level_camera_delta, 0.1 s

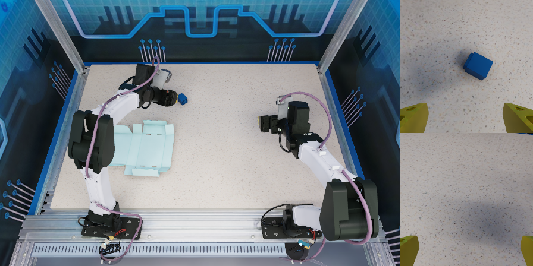R 280 806 533, -9 61 79, 99 -4 14, 89. L -140 833 660, 37 74 56, 89 -12 -43, 64. Camera 940, 0 87 50, 100 0 0

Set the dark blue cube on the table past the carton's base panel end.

R554508480497514504501 L524520535508541509501
